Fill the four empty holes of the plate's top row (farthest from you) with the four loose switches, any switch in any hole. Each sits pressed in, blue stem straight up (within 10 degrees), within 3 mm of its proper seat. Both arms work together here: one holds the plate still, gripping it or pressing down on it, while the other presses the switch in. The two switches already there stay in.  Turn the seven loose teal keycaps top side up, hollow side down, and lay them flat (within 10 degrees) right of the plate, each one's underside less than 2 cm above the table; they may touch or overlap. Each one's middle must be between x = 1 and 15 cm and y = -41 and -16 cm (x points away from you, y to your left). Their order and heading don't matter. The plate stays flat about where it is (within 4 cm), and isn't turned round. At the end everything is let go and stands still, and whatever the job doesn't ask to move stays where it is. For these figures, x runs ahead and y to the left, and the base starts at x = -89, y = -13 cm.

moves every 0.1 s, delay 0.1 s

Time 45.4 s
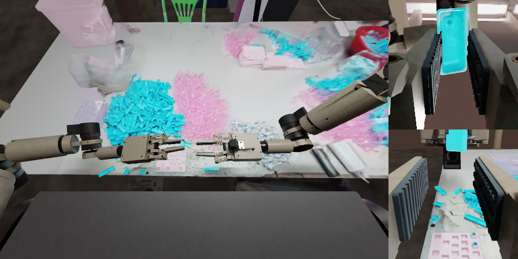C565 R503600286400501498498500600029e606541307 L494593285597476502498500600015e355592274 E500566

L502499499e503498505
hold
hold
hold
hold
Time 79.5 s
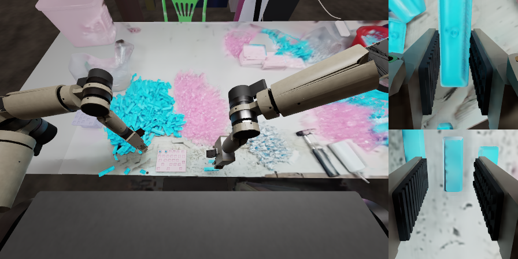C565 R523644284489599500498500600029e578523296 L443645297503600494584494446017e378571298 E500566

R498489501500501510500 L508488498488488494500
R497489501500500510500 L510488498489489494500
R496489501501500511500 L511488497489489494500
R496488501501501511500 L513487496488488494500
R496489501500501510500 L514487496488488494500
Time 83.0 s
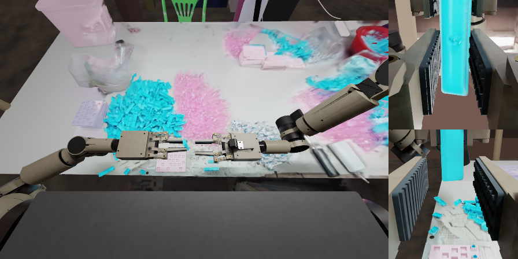C565 R502599285400500498498500600029e606544307 L495593285600500501499500600017e361612255 E500566

hold
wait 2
R490501500e493503500
R471501498e481506500
R468500497e479506500
R485499497e490502500
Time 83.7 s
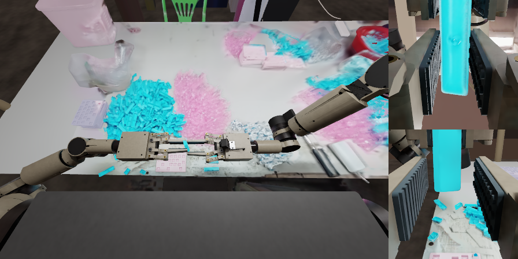C565 R495600285400500498498500600029e603546307 L495593285600501501499500600017e361612255 E500566

R498499499
hold
hold
hold
R500500500500501500482
R500500500500501500482
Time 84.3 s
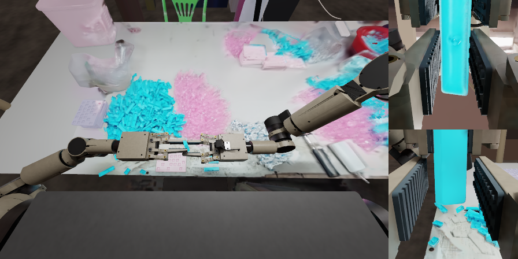C565 R493599284400500498498500600026e600546307 L495593285600501501499500600017e361612255 E500566

R500501500500500500488
R500500500500500500495
R500500500500500500495
R500500500500500500495
R500500500500500500505
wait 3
L500500500500500500514
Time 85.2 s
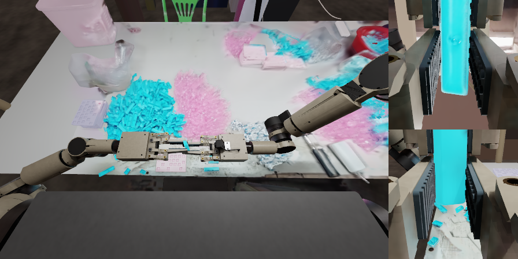C565 R493599284400500498498500600016e600546307 L495594285600501501499500600017e361612255 E500566

L500500500500500500514
L500500500500500500511
hold
hold
hold
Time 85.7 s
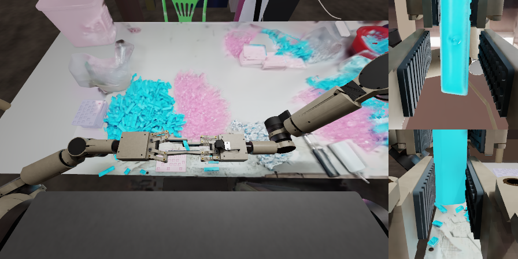C565 R493599284400500498498500600016e600546307 L495594285600501501499500600030e361611254 E500566

hold
L493495500
L487490500
L481487500
L477485500
L486491501
L497499501
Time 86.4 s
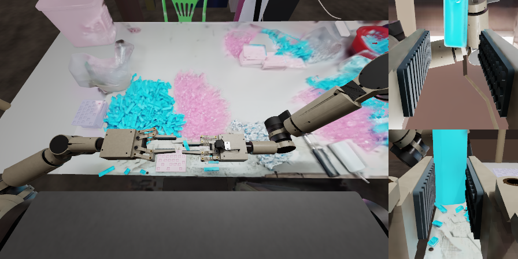C565 R493599284400500498498500600016e600546307 L487588284600500501499500600030e355608253 E500566

hold
hold
R501506497500499497500e498496499
R505523490500498488500e494485498
R515543483500497477500e490473495
R532558480501496469500e487463491
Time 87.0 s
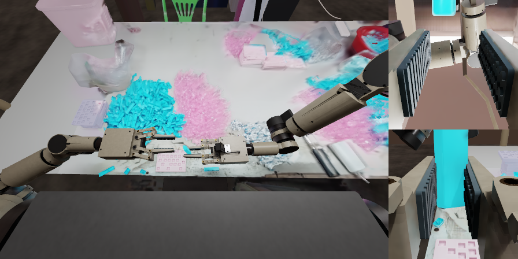C565 R495607281401514496496500600014e598541306 L487587284600501501499500600030e354608253 E500566

R552566484502497464500e484458487
R573567490502499460500e483456483
R585556496502501461500e485458481
R586540502503503465500e487464481
R575526504502504472500e489472483
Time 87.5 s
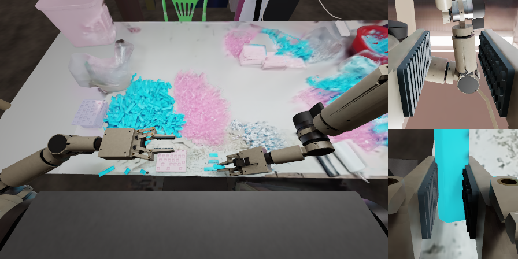C565 R531641275435576496495501600013e591521299 L487588284600501501499500600030e354608253 E500566

R546512503501503484500e493484489
R517503501501501494500e498494496
R502500500
hold
hold
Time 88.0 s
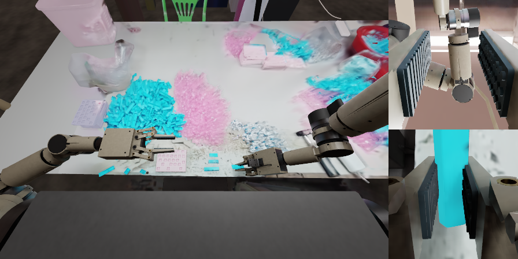C565 R548646276452588499498500600013e588514294 L487588284600501501499500600030e354608253 E500566

hold
hold
hold
hold
hold
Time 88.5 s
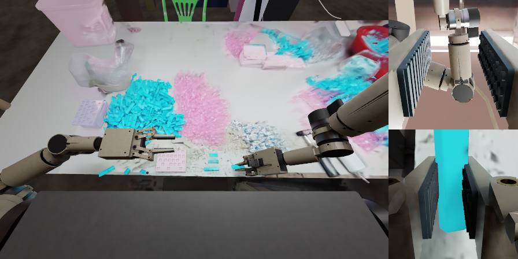C565 R548646276452588499498500600014e588514294 L487588284600501501499500600030e354608253 E500566

hold
hold
hold
L501500497e501501499
L501502491499503501500e501500501
L501505482498507503500e501499504
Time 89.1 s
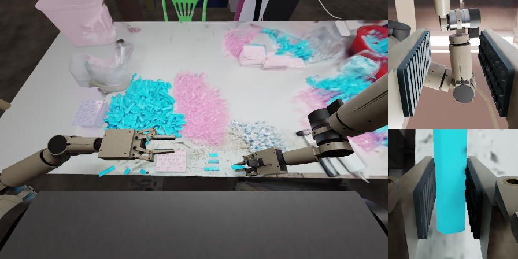C565 R548646276452588499498500600016e588514294 L487588283600501500500500600030e354608253 E500566

L501509474497509505500e501497507
L499513467495511508500e501496508
L495519462495513511500e502496510
L491525460495514514500e502495512
L485532461494514518500e502494514
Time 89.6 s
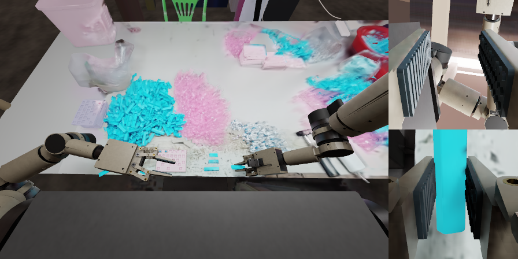C565 R548646276452588499498500600016e588514294 L486596266596516478521510597030e355606257 E500566

L478538465494513521500e502493514
L471544468495511525500e502492514
L464547476496508528500e502492514
L456548485497505530500e502491514
L450547494498501532500e502490514
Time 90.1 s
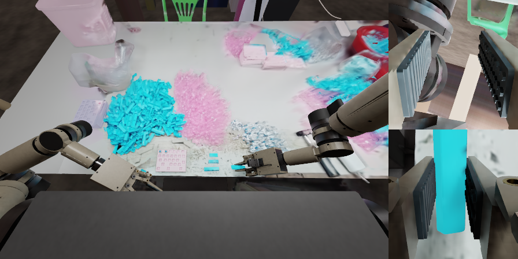C565 R548646276452588499498500600016e588514294 L466623247568557455528536589030e356601265 E500566

L445545503500498534500e502490515
L442540512503495534500e503490515
L438533519505492533500e502490513
L439525524506489532500e501490512
L441518528508487530500e502489512
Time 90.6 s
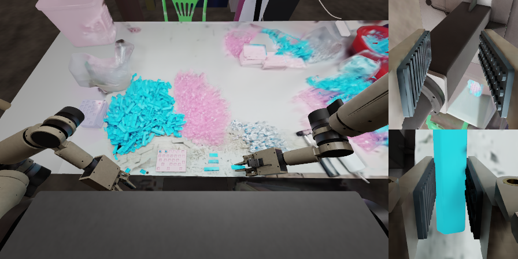C565 R548646276452588499498500600016e588514294 L436642253528588462495540591030e357597272 E500566

L443511530510486527500e501490510
L449504528510486524500e501491508
L455499525510487521500e502492508
L463496522509489517500e501493507
L471495518508490513500e500494505
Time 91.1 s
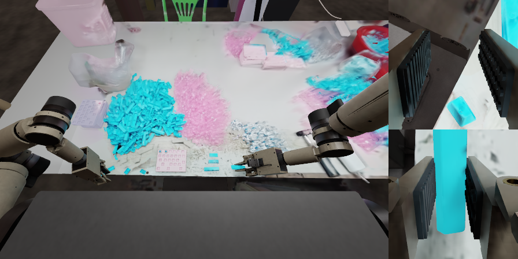C565 R548646276452588499498500600016e588514294 L405646268486598482455510589030e358592277 E500566

L479495513506493509500e500496503
L489497507503496505500e500498502
L496499503e499499501
hold
hold
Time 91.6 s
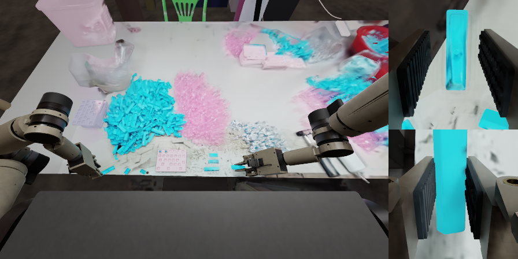C565 R548646276452588499498500600016e587514294 L399644272479597487448500586030e358590278 E500566

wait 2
R499503500500500494500 L503505502
R497506500500500488500 L505510503
R496503501500500493500 L503507501
R496503500500500493500 L503508502500501499500
R497506500500500488500 L505511504
R496503500501500492500 L503507502
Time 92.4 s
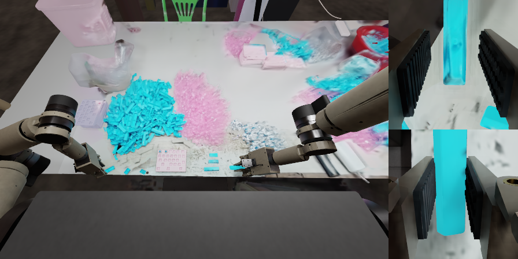C565 R547649276469595499499501600016e581511290 L401649273479597487449500586030e359592278 E500566

R495503500500500492500 L504507502
R497506500500500488500e492505501 L505511503
R495503499500500494500 L503507501
R496504499500499492500 L501504500
R496507500500500487500 L500504500
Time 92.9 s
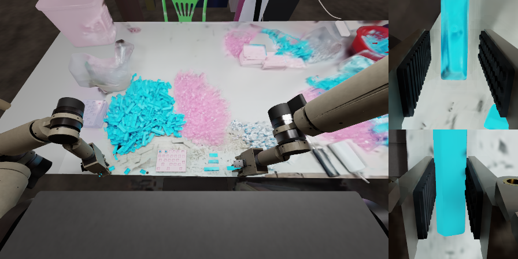C565 R546651276486599500498500600016e577512289 L403653275479597487449500586030e360593278 E500566

R495505499500500493500 L500504500
R497504499e493503498 L500504500
R500505500 L500504499e502507495
R501504500 L500505499e502507495
R500504500 L501503499
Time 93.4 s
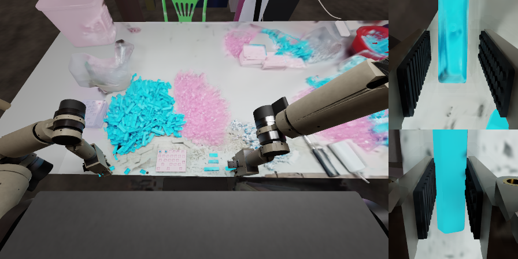C565 R545654276495600500498500600016e572516289 L403655275479597487449500586030e360595276 E500566

R500504500
R500503500500500500514 L500500500500501500484
R500501500500500500508 L500500500500501500484
L500500500500500500488
hold
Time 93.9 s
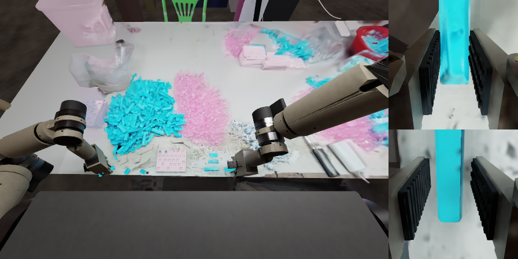C565 R545655276495600500498500600025e572516289 L403655275479597487449500586017e360595276 E500566

hold
hold
R500492500500500500505 L500493500500500500507
R500485500500500500505 L500485500
R499479501 L500479501
R499475501 L500475501
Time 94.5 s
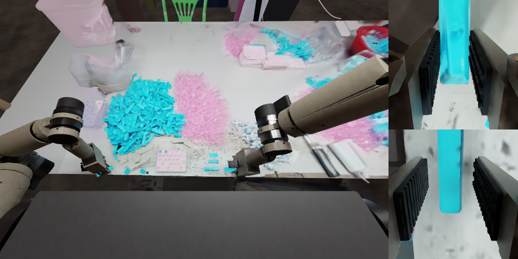C565 R545651276495600500498500600028e574514289 L403651274479597487449500586017e360594277 E500566

R500485501 L501485501
R500497500 L501497501
hold
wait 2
R493492501499500507500 L503492500502502493500
R486485502499500515500 L507483501504504486500
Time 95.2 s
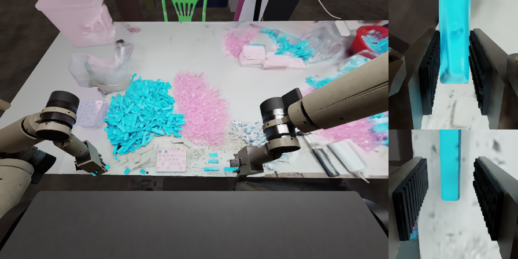C565 R543644276490600499498501600029e580509289 L404644275484598489450502587017e359592278 E500566

R479483503499500516500 L511481503505504484500
R474483504499500516500 L514481503505504483500
R472483504499500516500 L517481503505504484500
R472483503499500516500 L521481503505504484500
R471483503499500516500 L524480504504504484500
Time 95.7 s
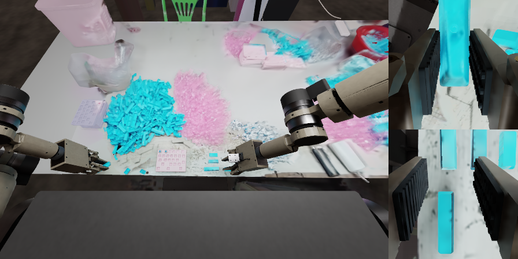C565 R531636278462593497497502600029e593508293 L411635276512599498458507591017e350590272 E500566

R473484504499500515500 L524481504504504484500e497509489
R473483504500500516500 L525481504505505484500e498512487
R473483503500500516500 L526481503504505484500
R473484503500500515500 L525481504504504484500
R472483503500500516500 L525480504504504484500
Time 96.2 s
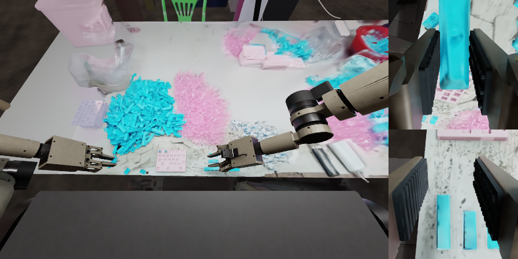C565 R515626280435576497497502600029e601513298 L426624278542591504469510595017e347594264 E500566

R473484503500500516500 L524480503504504484500
R473485503499500516500 L525481503505504484500
R473484504500500516500 L525481503505504484500
R473483504500501516500 L525481503504504484500
R472483503500500516500 L526480503504504484500e514521486
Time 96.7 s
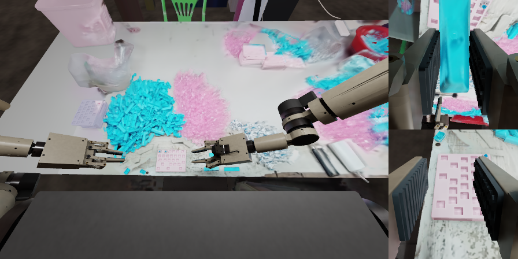C565 R498615282413549497497501600029e602527303 L441612281571570507481509598017e348603255 E500566

R472483503500500516500 L526480503504505484500e517522487
R472483503500501516500 L526480503504505483500
R473484502500501515500 L525481503504504484500
R473484502499500516500 L525481502504504484500
R472484503500500516500 L525480503504504484500
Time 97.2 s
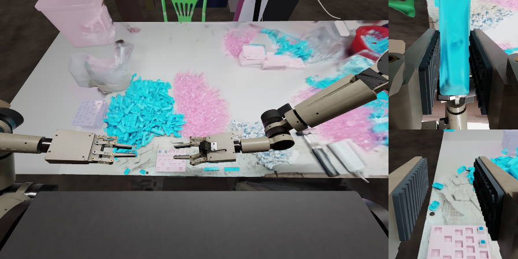C565 R484606284403523498498500600029e600541307 L454602283588547505491505599017e356612248 E500566

R472484503500501516500 L525480503504504484500
R472483502499501516500 L525480503504505484500
R485491501499500509500 L514489501502503491500
R497499499 L503498500
hold
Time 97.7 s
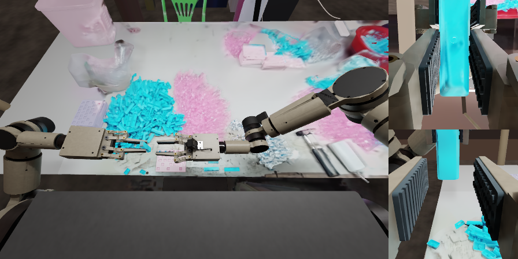C565 R472599285400500498498500600029e593556306 L464593284597525502498500600017e367619245 E500566

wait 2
R490500500e492501499
R472501498e478504495
R469500496e477505495
R485499497e489503497
R497499499
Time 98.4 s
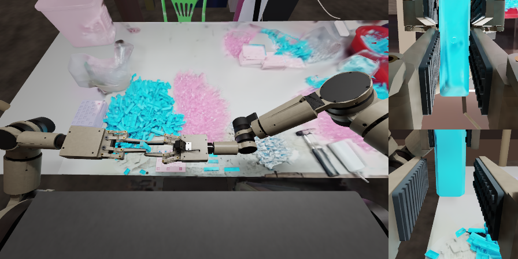C565 R463600284400500498498500600029e587558305 L464593284597525502498500600017e367619244 E500566

hold
hold
hold
R500500500500500500482
R500500500500500500482
R500500500500500500488
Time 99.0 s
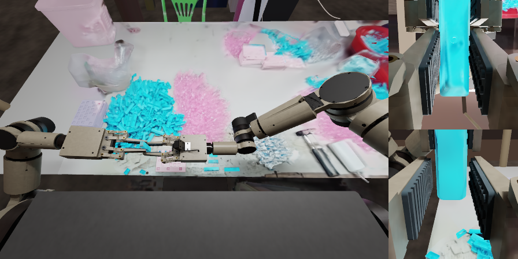C565 R463599284400500498498500600017e587558305 L464593284597525502498500600017e367619244 E500566

R500500500500500500495
R500500500500500500495
R500500500500500500495
R500500500500500500505
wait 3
L500500500500500500514
L500500500500500500514
L500500500500500500510
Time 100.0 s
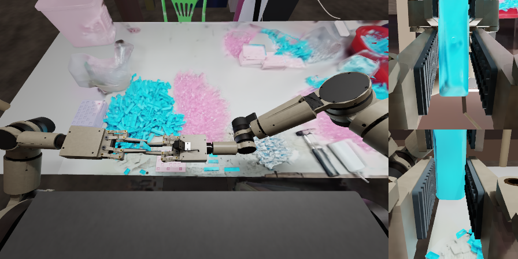C565 R463599284400500498498500600017e587558305 L464593284597525502498500600024e367619245 E500566

hold
hold
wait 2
L494495500
L487490499
L481486500
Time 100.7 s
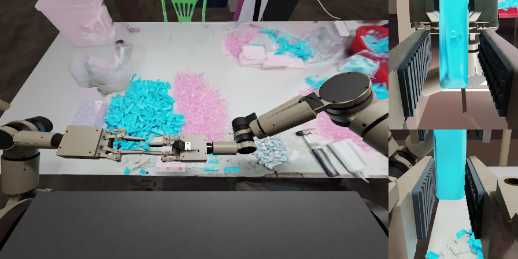C565 R463599284400500498498500600017e587558305 L463592284597525502498500600029e366619245 E500566

L477485500
L487492501
L497498501
hold
hold
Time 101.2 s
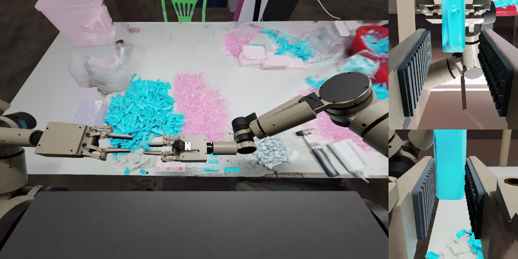C565 R463599284400500498498500600017e587557305 L456587284597525502498499600029e361616246 E500566

hold
R505508498501499496500e502494501
R520530495503497487500e508482503
R544554494504495476500e515467504
R570570498504495467500e520455502
R596573505504498461500e524447498
R616565510503501460500e526444493
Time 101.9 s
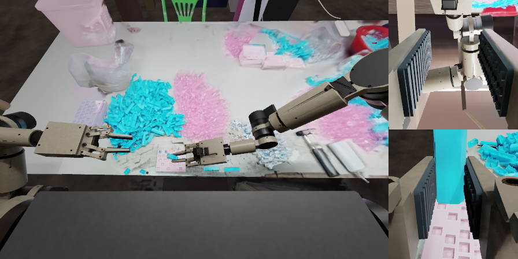C565 R493630282413550493490497599016e595539305 L456587284597525502498500600029e361616246 E500566

R624548511502504462500e525447488
R616530507501506467500e523453485
R591514503500506475500e518465486
R556505501500505485500e512479490
R518501500500502496500e504493496
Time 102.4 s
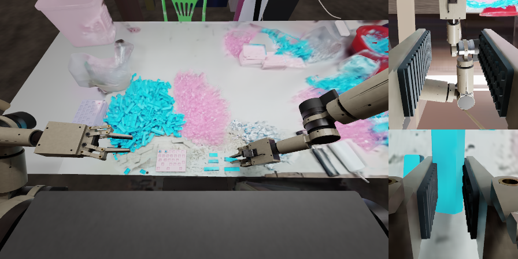C565 R545646285450587499497500600014e605518300 L456587284597525502498500600029e361616246 E500566

R503500500
hold
hold
hold
hold
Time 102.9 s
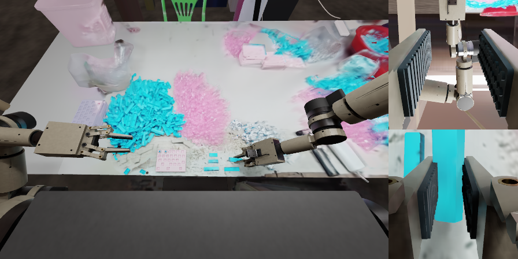C565 R547646285452588499498500600014e606517299 L456587284597525502498500600029e361616246 E500566

hold
hold
hold
hold
hold
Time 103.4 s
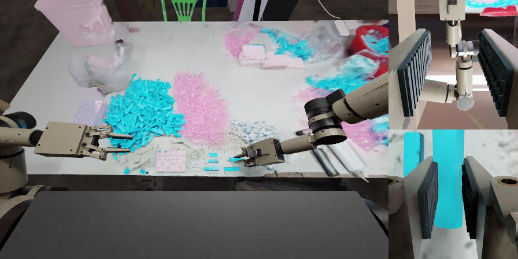C565 R548646285452588499498500600013e606517299 L456587284597525502498500600029e361616247 E500566

hold
L504505496500502502500e502500502
L511520486499506507500e507500510
L518538474499512515500e513499520
L519552466500516522500e517496531
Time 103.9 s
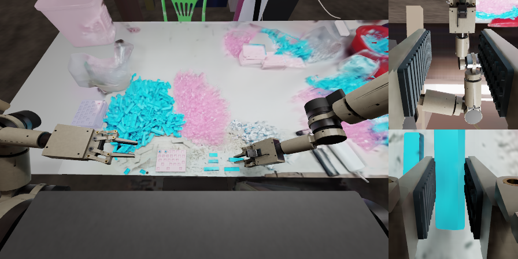C565 R547646285452588499498500600016e606517299 L459594279594534494505501600029e364616250 E500566

L512563464502518528500e522493537
L500569468505518533500e526489540
L486567478508516536500e529485541
L473562491512514538500e531482540
L464551507516511536500e530480537
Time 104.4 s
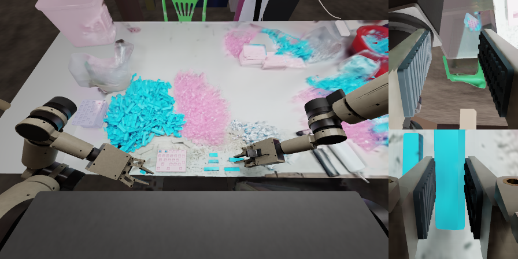C565 R548646285452588499499500600016e606517299 L456633264544587476536507593029e378610271 E500566

L462536518517508532500e527480530
L465522523517505527500e524481524
L473511523514503520500e519485518
L485504515508502510500e510491509
L495501505503501503500e503497503
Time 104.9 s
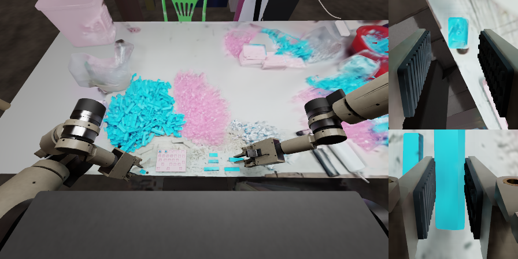C565 R548646285452588499499500600016e606517299 L441645273502600498542501591029e389602283 E500566

hold
hold
hold
hold
R499504500500500493500 L500506500
R499507500500500487500 L500511500
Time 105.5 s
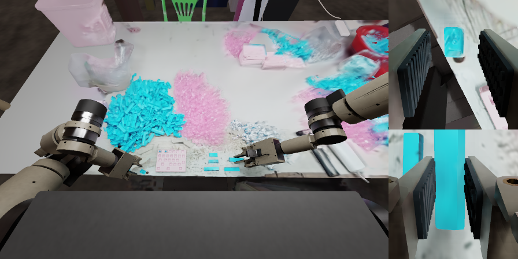C565 R548646285454589499499500600015e605516299 L440645274500600500542500591029e389601284 E500566

R496506499500499487500 L499512500
R496507500500499486500 L499513500
R496507500501499486500 L499513499
R495507499501499486500 L500513499
R496507499500499486500 L500509500
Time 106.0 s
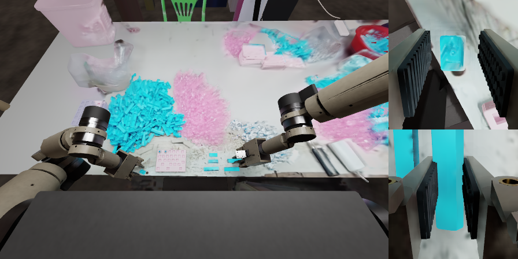C565 R547651285481598500498500600014e590515296 L440652274500600500542500591030e386604281 E500566

R496507499500500486500 L499505500
R496506499500500493500 L500504499
R497504499 L500505499
R500504500 L500505500
R500504500 L500504500
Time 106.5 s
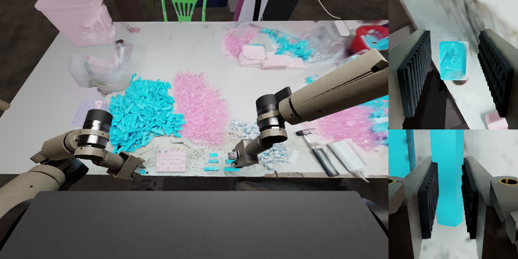C565 R546654285495600500498500600013e581518295 L440655274500600500542500591030e385605279 E500566

R500504500 L500502500
R500505500
R500503500500500500514 L500500500500500501484
R500501500500500500510 L500500500500500501484
R500500500500500500506 L500500500500500500489
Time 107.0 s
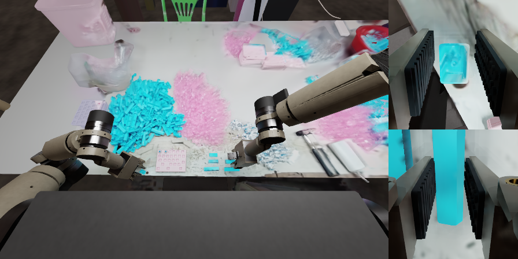C565 R546655285495600500498500600021e580520295 L440656274500600500542500591021e385605279 E500566

hold
hold
hold
R500492500500500500506 L500493500
R500485500500500500506 L500485500
R499479500 L500479500
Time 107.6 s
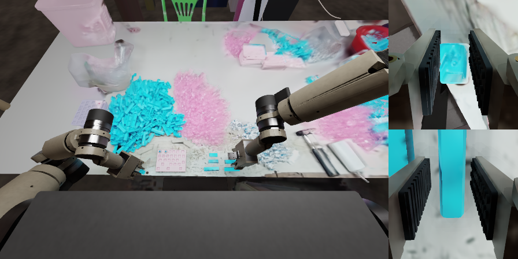C565 R546652285495600500499500600028e581518295 L440653274499600499542501591017e386604280 E500566

R499475500 L501475500
R500486501 L501486501
R500497501 L501497501
hold
hold
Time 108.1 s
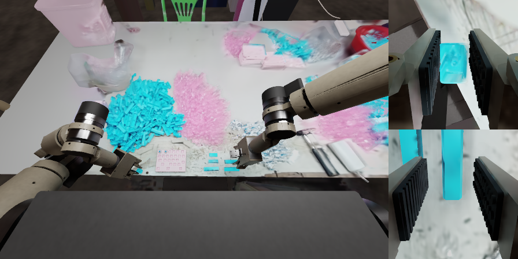C565 R546646285495600500499500600029e585512293 L440647274500600500542500591017e388602283 E500566

hold
R497492500502500507500 L503493501499498493500
R494485500503500515500 L507487501497497485500
R493483501503500516500 L510486502496496483500
R492483501503501515500 L511486503496496484500
R489483501502501516500 L516486503497496484500
R487483501501501516500 L519485503497496484500
